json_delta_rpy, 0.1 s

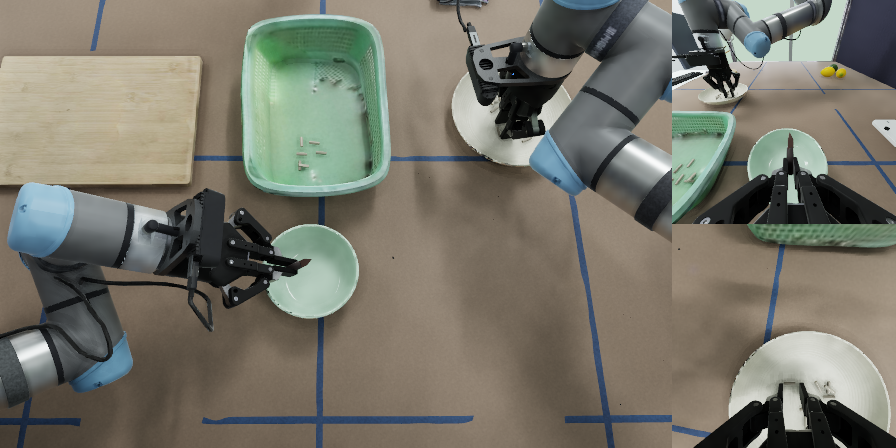R 645 -306 21, -2 2 -100, 99 16 -2, 26. L 393 38 79, -2 -82 -57, -100 2 0, 11. Camera 189 -18 796, 35 -1 -94, -1 -100 1

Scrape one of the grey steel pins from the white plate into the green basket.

{"right": {"position": {"x": 0.1, "y": 0.0, "z": -0.9}}, "left": {"grip": 0.00}}
